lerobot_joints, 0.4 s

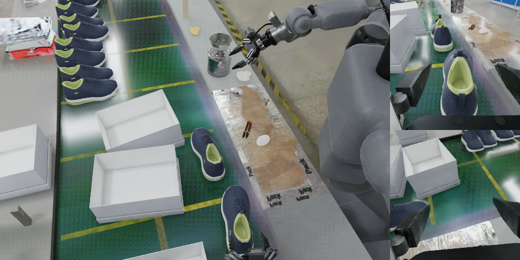R joints -144 25 107 135 87 -33 8, 422 -340 260, 77 20 -60, 26 -97 0, 88. L joints 49 3 30 -89 -75 -46 68, 285 319 133, 22 -93 -28, -97 -23 1, 88. Camera 367 700 1039, 13 -63 -76, -98 -20 0
{"right_j1.pos": -143.9, "right_j2.pos": 25.4, "right_j3.pos": 107.2, "right_j4.pos": 134.9, "right_j5.pos": 87.4, "right_j6.pos": -32.6, "right_j7.pos": 8.4, "right_grip.pos": 100, "left_j1.pos": 48.9, "left_j2.pos": 3.4, "left_j3.pos": 30.0, "left_j4.pos": -88.9, "left_j5.pos": -75.1, "left_j6.pos": -46.5, "left_j7.pos": 67.8, "left_grip.pos": 99}

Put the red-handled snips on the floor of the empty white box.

{"right_j1.pos": -143.9, "right_j2.pos": 25.4, "right_j3.pos": 107.2, "right_j4.pos": 134.9, "right_j5.pos": 87.4, "right_j6.pos": -32.6, "right_j7.pos": 8.4, "right_grip.pos": 100, "left_j1.pos": 43.6, "left_j2.pos": 5.8, "left_j3.pos": 34.7, "left_j4.pos": -90.2, "left_j5.pos": -77.1, "left_j6.pos": -46.3, "left_j7.pos": 69.5, "left_grip.pos": 100}
